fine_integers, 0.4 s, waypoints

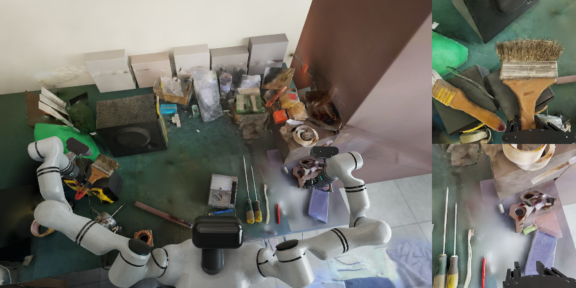R 315 -421 187, 13 0 -99, 0 -100 0, 35. L 315 525 196, 2 -1 -100, -50 -86 -1, 29. Camera -98 2 1243, 51 -1 -86, 0 -100 1
31466,-42133,18717,31334,-62,2103,3541,31471,52480,19562,30321,-8177,406,2885

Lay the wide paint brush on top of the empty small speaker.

31443,-42138,18693,31337,-49,2093,3606,31513,52352,18871,30291,-8177,437,0
